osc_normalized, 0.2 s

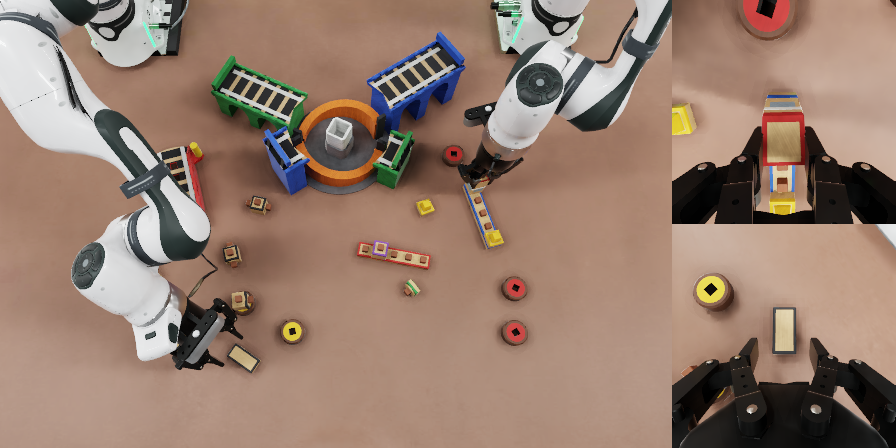R 769 -208 56, 27 42 -87, 84 -55 0, 58. L 414 323 74, 0 1 -100, -26 97 1, 32. Camera 859 22 1059, -33 -1 -94, 0 100 -1

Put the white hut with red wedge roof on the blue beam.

[0.000, 0.000, 0.000, 0.000, 0.000, 0.000, -0.31, -0.003, 0.001, -0.020, 0.000, 0.000, 0.000, 0.99]
